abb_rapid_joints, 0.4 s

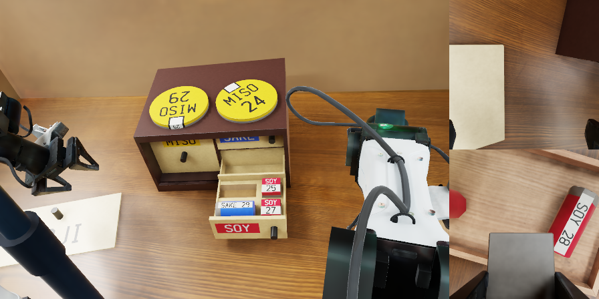R joints -7 77 55 -60 19 70, 235 -337 123, 8 -35 -94, -98 -20 -1, 37. L joints 22 94 70 -57 28 1, 331 294 133, 31 -40 -86, 27 -84 48, 85. Camera -116 -201 700, 66 24 -71, 18 -97 -16
T_ROB_R: MoveAbsJ [-7.4,77.1,55.0,-60.3,19.4,69.5], vmax, fine, tool0;
T_ROB_R: g_MoveTo 37.3;
T_ROB_L: MoveAbsJ [22.0,93.7,69.7,-57.0,28.4,0.6], vmax, fine, tool0;
T_ROB_L: g_MoveTo 84.8;

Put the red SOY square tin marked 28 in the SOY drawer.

T_ROB_R: MoveAbsJ [-3.6,78.2,65.9,-68.8,4.9,74.0], vmax, fine, tool0;
T_ROB_R: g_MoveTo 0.0;
T_ROB_L: MoveAbsJ [18.5,83.2,58.9,-45.5,41.2,-11.0], vmax, fine, tool0;
T_ROB_L: g_MoveTo 85.8;
